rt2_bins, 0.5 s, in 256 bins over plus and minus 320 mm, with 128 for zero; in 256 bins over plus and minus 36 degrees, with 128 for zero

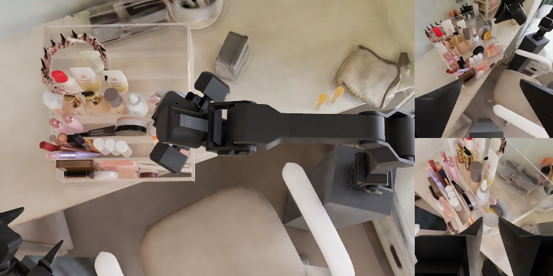R 225 -27 231, 56 32 -77, 61 -78 12, 21. L 94 258 292, 42 -65 -63, -84 -54 0, 86. Camera -53 5 1179, 22 -8 -97, -34 -94 0

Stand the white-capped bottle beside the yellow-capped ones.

0 128 69 121 130 127 89 205 128 128 128 128 128 128 0
